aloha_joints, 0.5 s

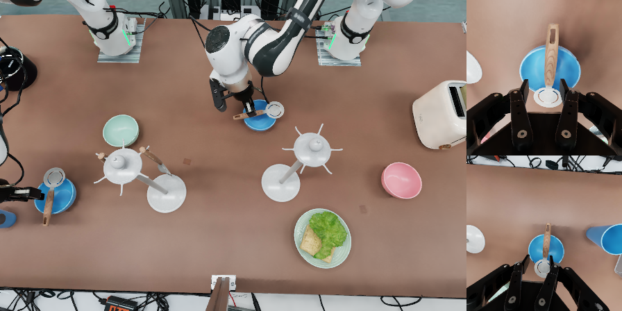R joints 1 42 -12 -75 12 114 -18, 724 -603 159, -4 6 -100, 8 -99 -6, 50. L joints -64 27 13 -105 5 116 21, 379 93 136, -1 31 -95, -97 -23 -6, 50. Camera 836 31 931, -32 0 -95, -2 100 0
[-1.118, 0.467, 0.223, -1.829, 0.092, 2.030, 0.366, 0.56, 0.013, 0.741, -0.204, -1.302, 0.213, 1.986, -0.312, 0.56]

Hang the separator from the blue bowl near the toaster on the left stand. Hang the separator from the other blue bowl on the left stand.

[-1.088, 0.531, 0.195, -1.759, 0.054, 1.977, 0.431, 0.57, 0.024, 0.838, -0.225, -1.211, 0.186, 1.956, -0.246, 0.57]
